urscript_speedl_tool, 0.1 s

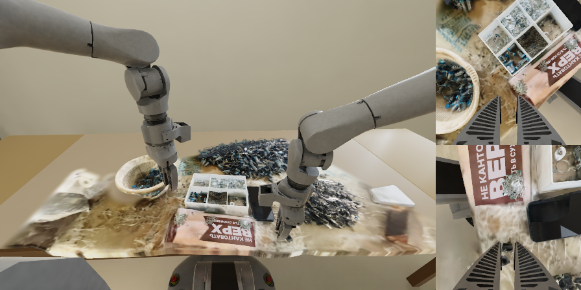R 216 581 342, 0 100 1, 16 -1 99, 26. L -159 437 425, 0 100 0, 71 0 -71, 32. Base. Camera 598, 0 55 84, 100 0 0

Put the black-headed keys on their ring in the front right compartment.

speedl(in_tool([0.000, 0.000, 0.000, 0.03, 0.00, 0.00]), a=5) # right
rq_move(217) # right
speedl(in_tool([0.000, 0.000, 0.000, 0.00, 0.00, 0.00]), a=5) # left
rq_move(184) # left
set_base([0.000, 0.000, 0.00])
